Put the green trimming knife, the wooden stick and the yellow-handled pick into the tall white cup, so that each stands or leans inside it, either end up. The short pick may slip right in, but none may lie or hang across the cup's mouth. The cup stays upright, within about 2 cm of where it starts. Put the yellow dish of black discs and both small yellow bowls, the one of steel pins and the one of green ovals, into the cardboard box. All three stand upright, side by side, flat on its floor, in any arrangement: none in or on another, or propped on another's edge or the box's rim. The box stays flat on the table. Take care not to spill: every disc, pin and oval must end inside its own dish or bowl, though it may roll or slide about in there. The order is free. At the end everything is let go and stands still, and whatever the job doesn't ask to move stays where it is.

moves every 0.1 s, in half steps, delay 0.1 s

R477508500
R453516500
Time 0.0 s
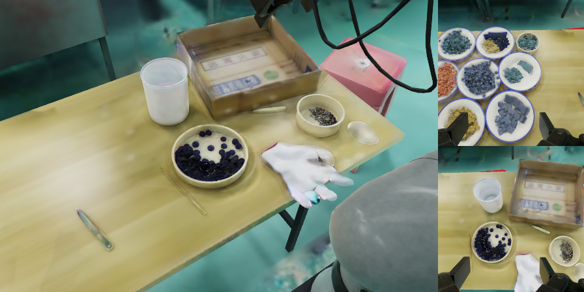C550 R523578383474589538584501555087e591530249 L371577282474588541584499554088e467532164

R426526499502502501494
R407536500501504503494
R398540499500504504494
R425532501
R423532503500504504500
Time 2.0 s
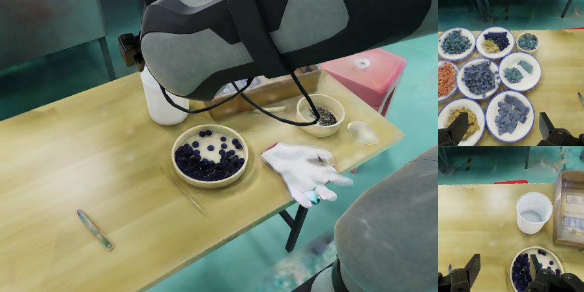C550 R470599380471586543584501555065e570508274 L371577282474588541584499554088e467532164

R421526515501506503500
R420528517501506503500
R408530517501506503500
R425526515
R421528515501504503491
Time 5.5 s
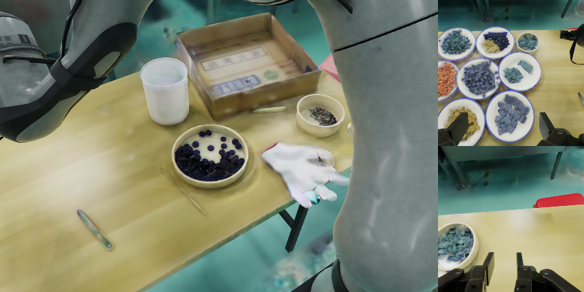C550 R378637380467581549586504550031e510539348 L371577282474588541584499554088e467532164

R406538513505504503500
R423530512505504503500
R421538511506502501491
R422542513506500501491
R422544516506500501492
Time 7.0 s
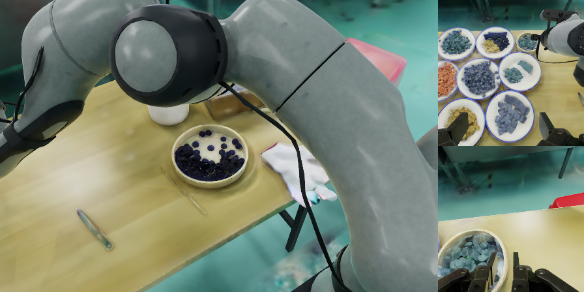C550 R355657380467579552588506547023e490568341 L371577282474588541584499554088e467532164

R485508510
R486502508
R488498509506498501500
R489494507506498501500
R489494507
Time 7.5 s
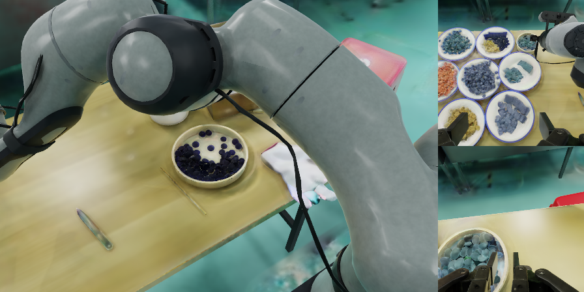C550 R354659380467579552588506547023e489570340 L371577282474588541584499554088e467532164

R492496505
R495500504
hold
hold
hold
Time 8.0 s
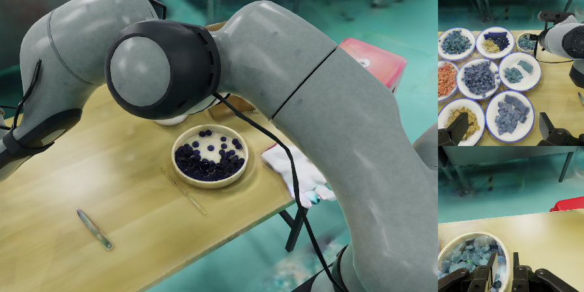C550 R353658381466577554588505548023e489571340 L371577282474588541584499554088e467532164

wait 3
R501514498
R502528497
R502542497
R499550497
R498544499
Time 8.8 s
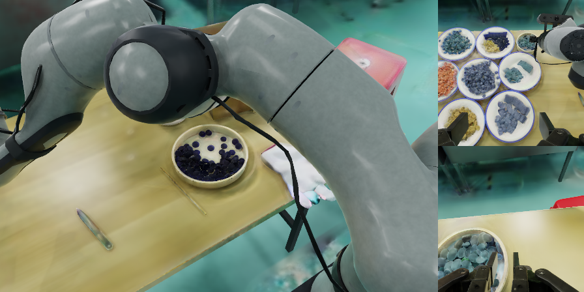C550 R353662381467578554588504548023e488573339 L371577282474588541584499554088e467532164

R496536500
R495526501498502503492
R495518501498502503492
R495512501498502503489
R496510500
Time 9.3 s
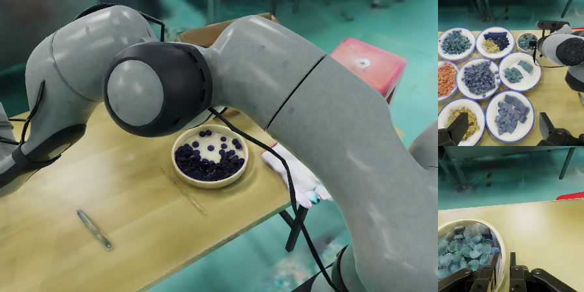C550 R353668381467578553587503549015e488577339 L371577282474588541584499554088e467532164

R496506500500502504485
R497506501498502503488
R497504501498502503488
R500504500498502503495
R500504500498502503495
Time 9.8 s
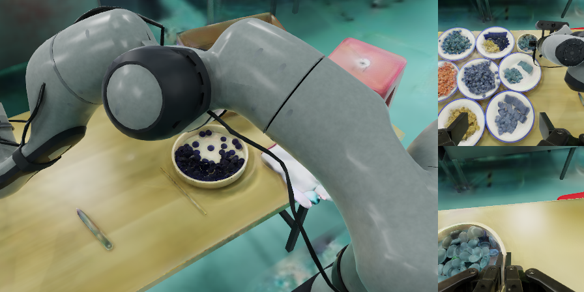C550 R353669381467578554587504549005e487578338 L371577282474588541584499554088e467532164

R501504498498502503495
R501504498
R501504498
R501504498
R501504498
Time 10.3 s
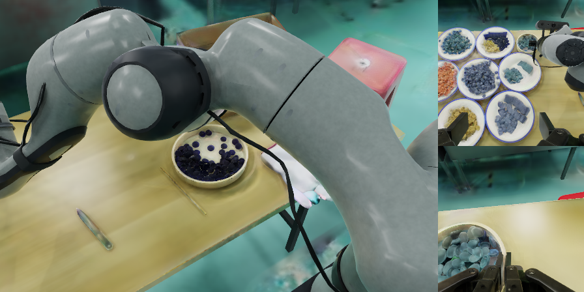C550 R353669381466577553587505548005e487578339 L371577282474588541584499554088e467532164

R503486499
R503466499
R520444510500508500495
R534420521500514500495
R558412535499518497495
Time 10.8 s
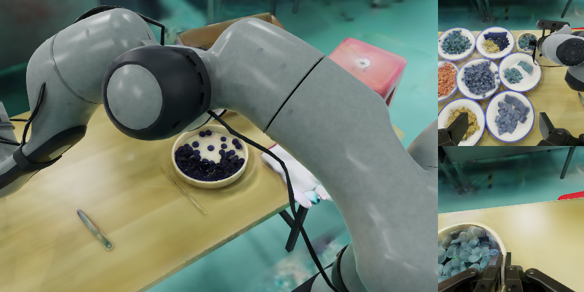C550 R352667382466577554588507547005e488577339 L371577282474588541584499554088e467532164

R582416545500520496495
R599428548500520493495
R588448532498516492495
R594458534498516492495
R597462533498516492495
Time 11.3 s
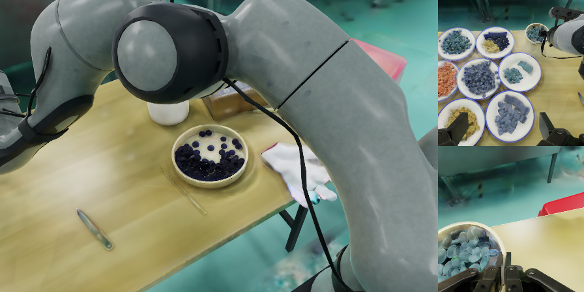C550 R360657391470576557592508538005e492566343 L371577282474588541584499554088e467532164

R604460540498518492495
R589462531498516492495
R594460534497516493495
R598460536499518495495
R605460543499518495495
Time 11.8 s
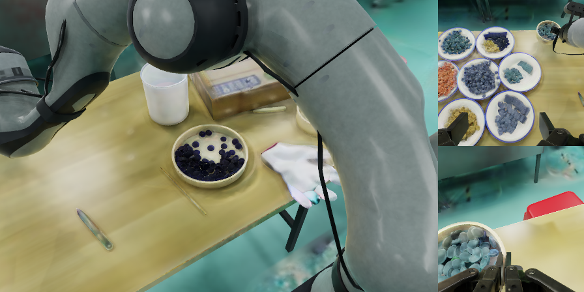C550 R370655398475577559595507531005e497558347 L371577282474588541584499554088e467532164

R589462531499514495495
R591462532499514495495
R594462534498516496495
R601462538498518496495
R586464529498514496495
